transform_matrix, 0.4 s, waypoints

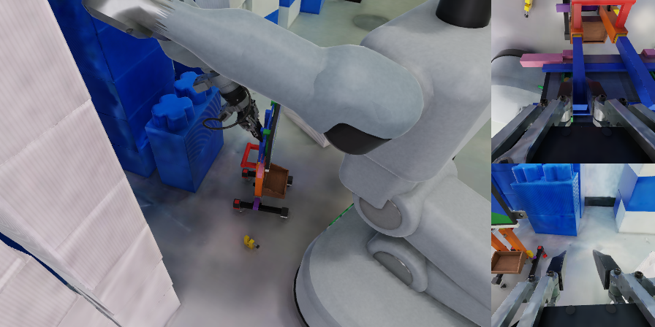R 389 -282 337, 66 57 -48, 64 -77 -3, 37. L 322 88 368, -38 -28 -88, 59 -81 0, 16. Camera -143 566 1000, 50 -44 -75, -66 -75 0
right matrix: 0.389 0.642 0.660 0.389 0.289 -0.766 0.574 -0.282 0.875 -0.032 -0.484 0.337; gripper: 0.037
left matrix: 0.712 0.593 -0.376 0.322 0.523 -0.805 -0.279 0.088 -0.468 0.002 -0.883 0.368; gripper: 0.016

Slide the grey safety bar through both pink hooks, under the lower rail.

right matrix: 0.389 0.642 0.660 0.389 0.289 -0.766 0.574 -0.282 0.874 -0.032 -0.484 0.337; gripper: 0.038
left matrix: 0.753 0.524 -0.398 0.324 0.461 -0.851 -0.250 0.100 -0.470 0.004 -0.883 0.367; gripper: 0.000
